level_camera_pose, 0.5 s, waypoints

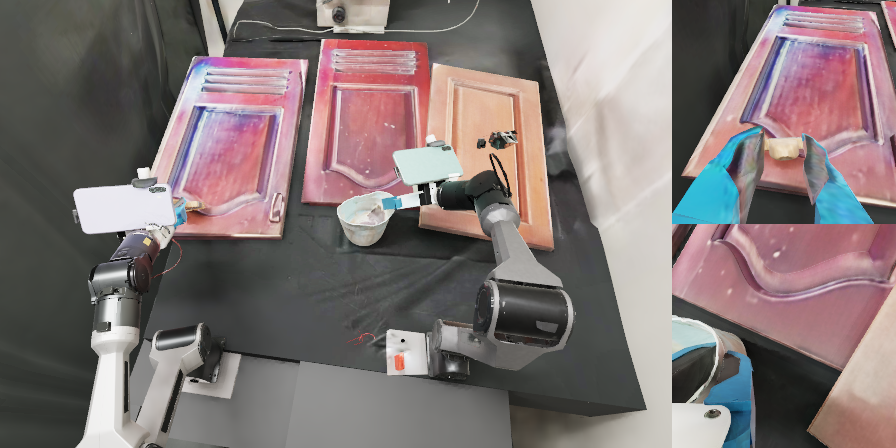R 124 790 489, -42 78 46, 89 28 35, 7. L -364 709 451, -11 55 83, 99 0 13, 24. Camera 883, -1 88 48, 100 1 0
R531698372458578546589528535007 L409677363489555583599500513024

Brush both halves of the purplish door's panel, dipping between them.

R531698372459578547590527534005 L409677363489552584599499513000
